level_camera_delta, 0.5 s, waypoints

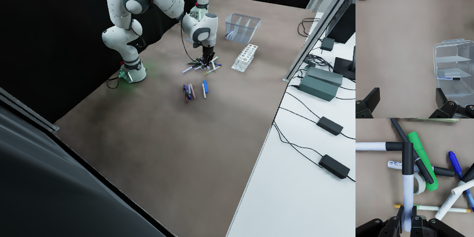R 173 789 998, 2 100 1, 78 -2 62, 15. L 670 384 1560, 3 100 6, -61 7 -79, 88. Camera 862, -5 83 55, 100 6 0

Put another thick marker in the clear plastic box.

R572366639517549486485
